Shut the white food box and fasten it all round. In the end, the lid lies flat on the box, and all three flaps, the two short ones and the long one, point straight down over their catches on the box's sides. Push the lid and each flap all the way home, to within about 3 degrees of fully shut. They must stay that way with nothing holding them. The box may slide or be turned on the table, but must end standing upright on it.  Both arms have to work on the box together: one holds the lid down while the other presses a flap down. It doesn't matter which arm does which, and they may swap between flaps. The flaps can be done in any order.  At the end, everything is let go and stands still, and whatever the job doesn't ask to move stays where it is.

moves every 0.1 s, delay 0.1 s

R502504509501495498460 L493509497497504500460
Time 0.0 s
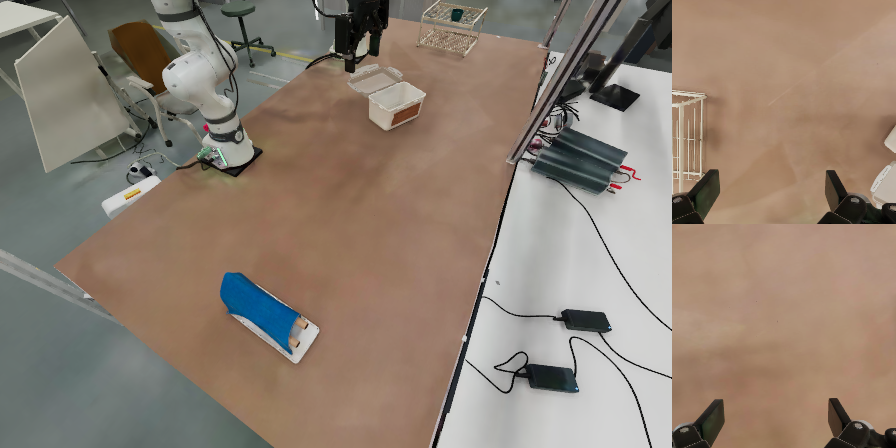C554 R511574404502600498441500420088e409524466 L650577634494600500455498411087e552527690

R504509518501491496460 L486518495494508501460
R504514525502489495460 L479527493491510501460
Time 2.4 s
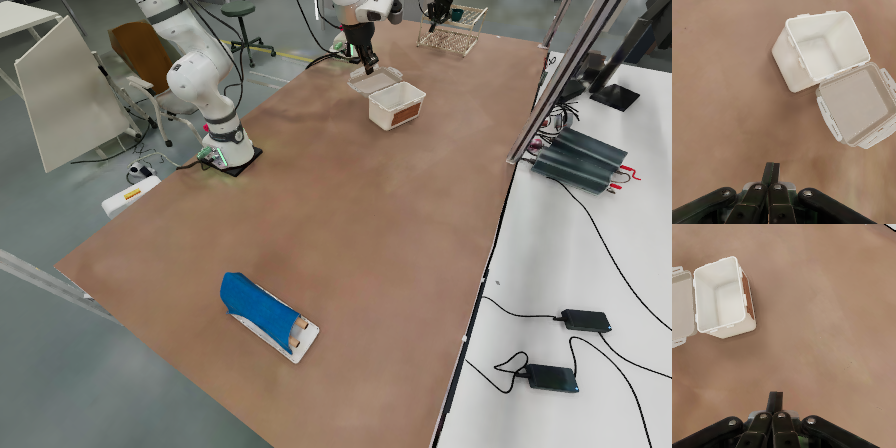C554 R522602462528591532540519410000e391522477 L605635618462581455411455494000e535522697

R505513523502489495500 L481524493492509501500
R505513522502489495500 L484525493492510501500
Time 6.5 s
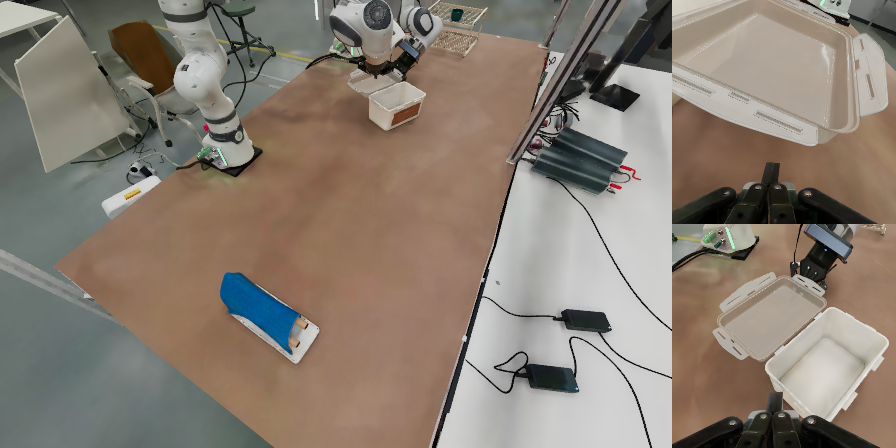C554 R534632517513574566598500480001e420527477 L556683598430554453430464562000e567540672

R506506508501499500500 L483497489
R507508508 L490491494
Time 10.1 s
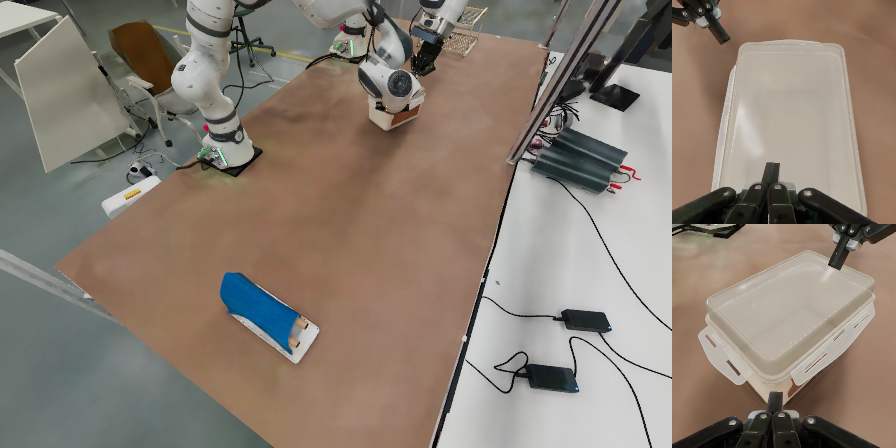C554 R554662508509570571599499488001e451547471 L576658549456585471443499582000e559541662

R531499515493491501500 L500506501
R523503516495493501500 L500506500
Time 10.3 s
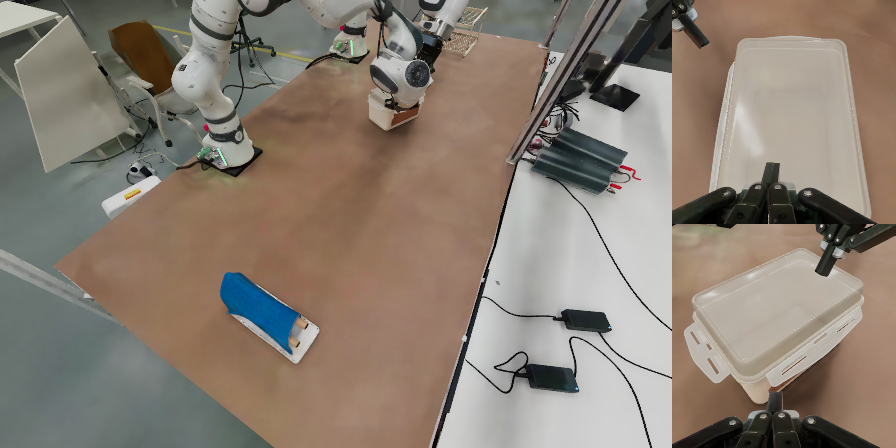C554 R560662511505574567600499495001e455551472 L576659549456585471443499582000e560541662

R523503514495494501500 L501507499
R523502515495494501500 L501509499
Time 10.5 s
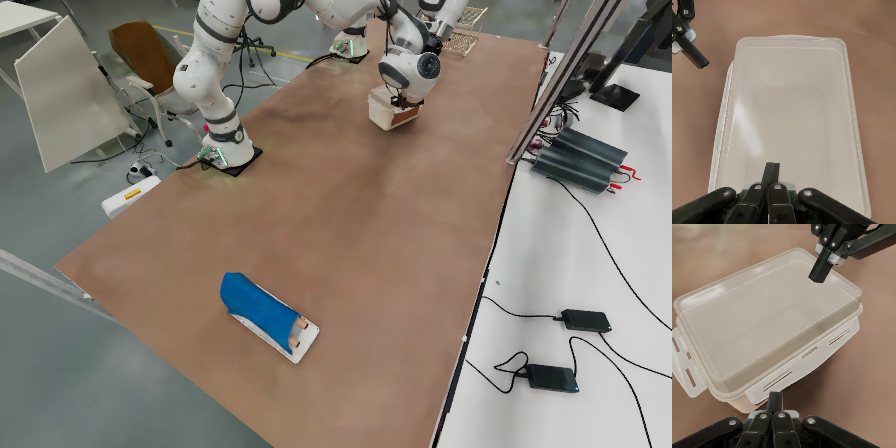C554 R564663513503575566600499498001e458555474 L576659549456585471443499582000e560541662

R523502520495494501500 L500510500
R519510518494494501500 L500510500
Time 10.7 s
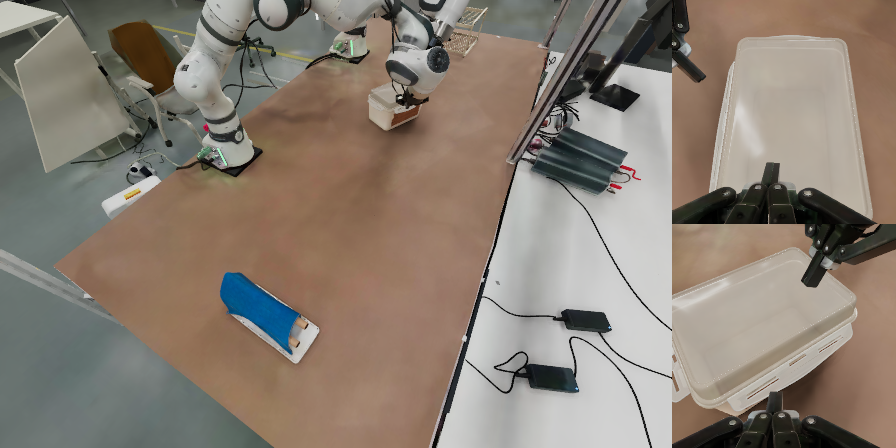C554 R569663517500577563600499502001e461559475 L576659549456585470443499582000e560542662

R514513511495494501500 L500510501
R510509507497496500500 L500510501
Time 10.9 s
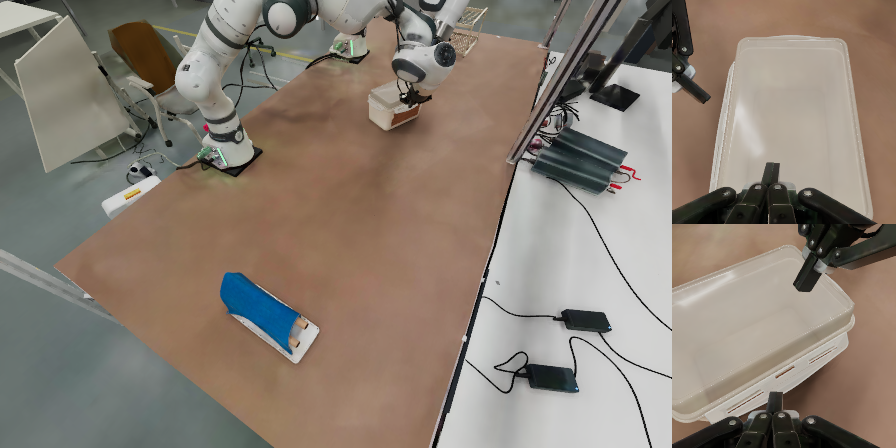C554 R573666521496580560600499508001e465566478 L576659549456585470443499582000e560542662

R505510506497497500500 L500510501
R500511504497498500500 L500510501
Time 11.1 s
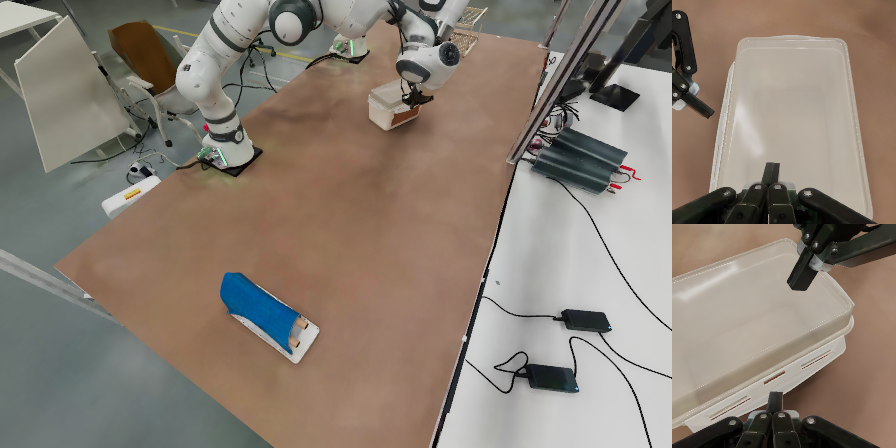C554 R574668522495581558600499510001e466569479 L576659549456585470443499582000e560542662

R500511505 L500510501
R499508506 L500510501
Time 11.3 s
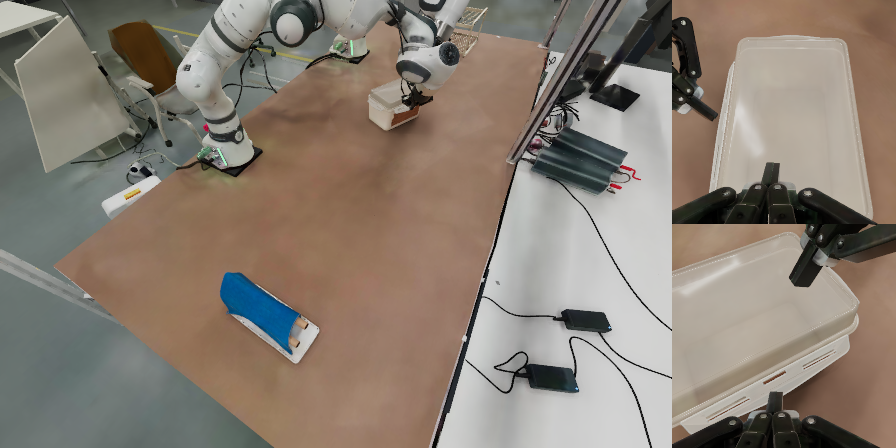C554 R574670523494582557599499511001e467570479 L576659549456585470443499582000e560542662

R497503504 L500510501
R495502506 L500510501
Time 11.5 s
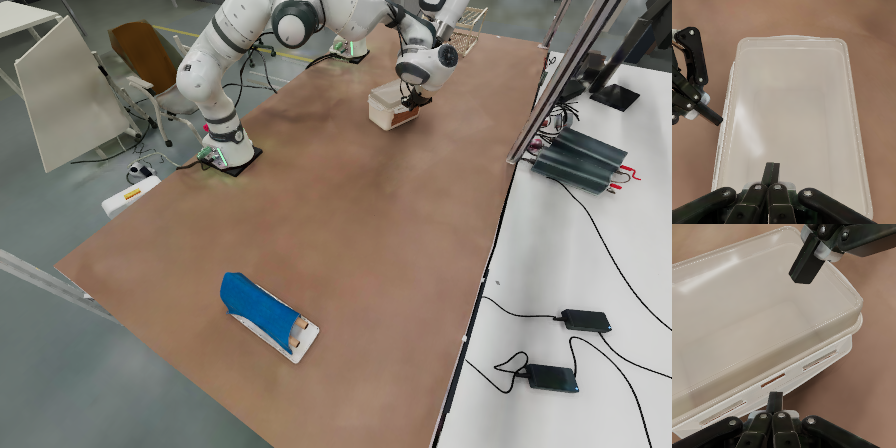C554 R573671524494582557599499511001e467570480 L576659549456585470443499582000e560542662

R496502505 L500510501
R497501504 L500510501
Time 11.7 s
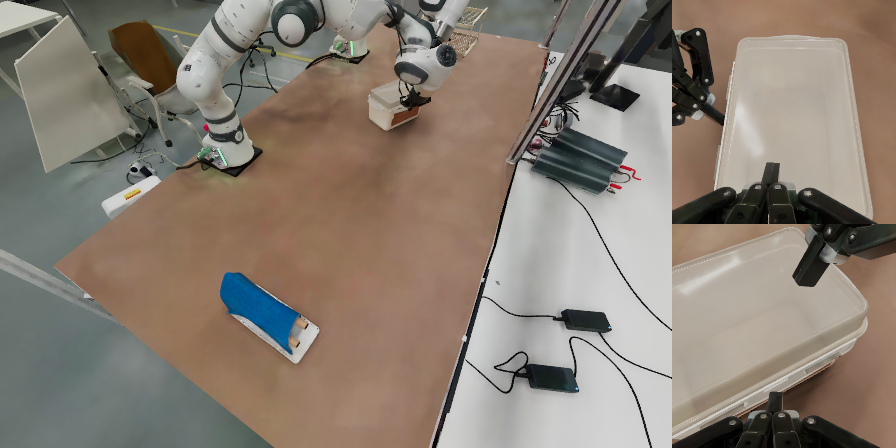C554 R573672526495582557599499511001e467570481 L576659549456585470443499582000e560542662

R496500505 L500510501
R494500507 L500510501
